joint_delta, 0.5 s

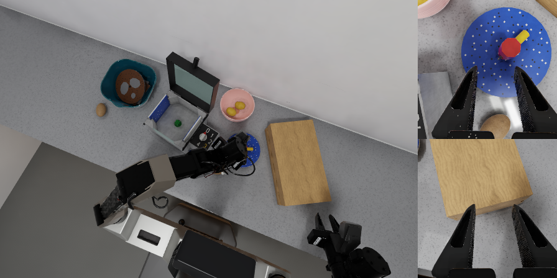R joints -6 62 -33 4 13 -12, 269 -325 212, 75 17 -64, 23 -97 1, 39. L joints -47 121 -89 15 15 -18, 392 7 124, 58 -25 -77, -39 -92 0, 38. Camera 204 38 907, 22 9 -97, 38 -92 0

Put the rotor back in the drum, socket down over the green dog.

R438480500524535488501 L482525481489509495501
